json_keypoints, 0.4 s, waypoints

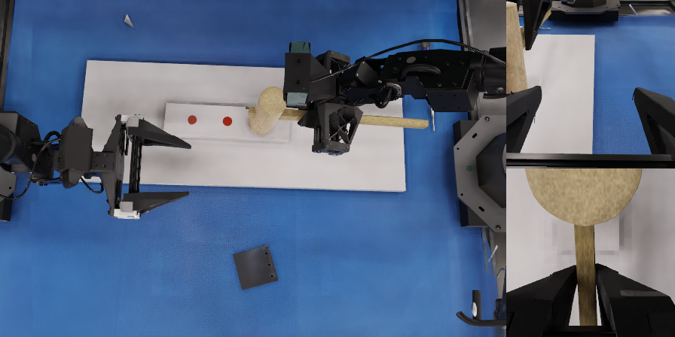R 79 -101 82, 2 45 -90, 100 -4 0, 10. L -22 86 123, -1 -100 -5, -100 1 0, 65. Camera -159 3 794, 21 -3 -98, 1 -100 4
{"right": {"points": [76.0, -154.5, 189.5, 63.6, -100.4, 82.0, 93.7, -101.7, 82.2]}, "left": {"points": [-20.2, 206.0, 129.0, -64.3, 86.6, 122.6, 21.2, 85.7, 122.9]}}

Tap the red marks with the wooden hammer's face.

{"right": {"points": [76.5, -153.5, 189.0, 68.8, -100.6, 81.1, 88.7, -101.4, 81.1]}, "left": {"points": [-20.2, 206.0, 129.1, -64.4, 86.7, 122.8, 21.4, 85.7, 123.2]}}
